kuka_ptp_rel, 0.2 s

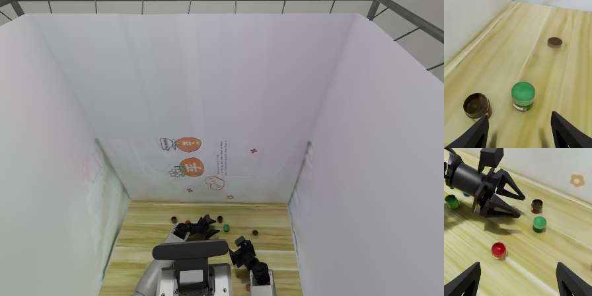R joints 36 -1 -3 138 17 -38 38, 369 -145 184, 76 42 -50, 48 -88 0, 70. L joints 7 18 -28 -92 -1 17 49, 525 -54 74, 26 -87 -42, -96 -28 0, 58. Camera -62 -65 1332, 69 -3 -72, -6 -100 -1

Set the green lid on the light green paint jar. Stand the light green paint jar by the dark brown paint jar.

R: GRIP(70.5)
L: PTP_REL {A1 -0.01, A2 0.27, A3 0.31, A4 -0.40, A5 0.27, A6 0.46, A7 0.21}
L: GRIP(59.7)
